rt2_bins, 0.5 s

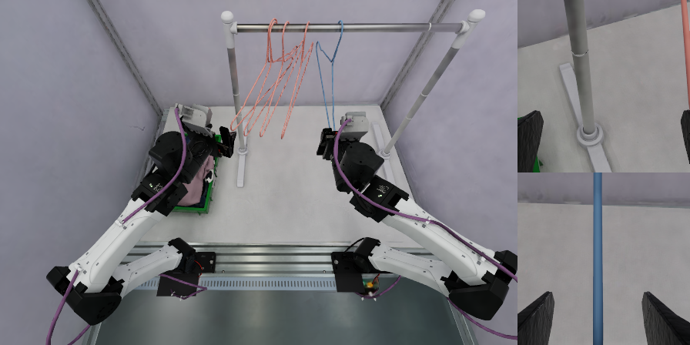R 303 -171 338, 100 1 -3, 1 -100 2, 48. L 306 147 362, 92 -38 -4, -38 -93 0, 77. Camera -117 20 847, 50 3 -87, 1 -100 -4

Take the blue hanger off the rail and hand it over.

0 128 128 128 128 128 128 111 133 99 129 128 132 106 23
